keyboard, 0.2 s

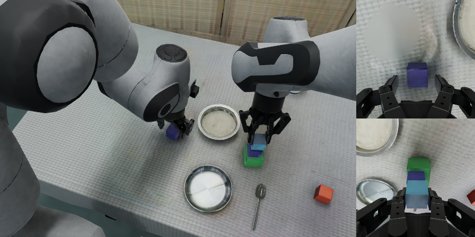R 230 697 390, -3 92 -38, 100 0 -6, 32. L -15 773 463, -1 100 0, 88 1 -48, 62. Camera 812, 1 84 55, 100 -1 0

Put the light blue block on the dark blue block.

R> r1 w2 z26 L> x40
